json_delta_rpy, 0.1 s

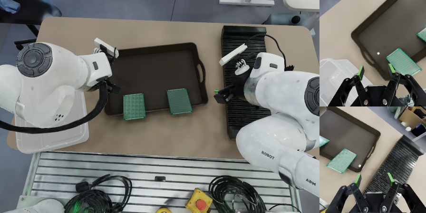R 473 -208 116, 48 20 -85, 62 -76 17, 83. L 461 210 87, 32 -11 -94, -36 -93 -2, 83. Camera 154 4 741, 34 1 -94, 6 -100 0

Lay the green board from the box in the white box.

{"left": {"position": {"x": -3.6, "y": -8.2, "z": -2.4}, "rotation": {"roll": 0.3, "pitch": 2.9, "yaw": 2.5}}}
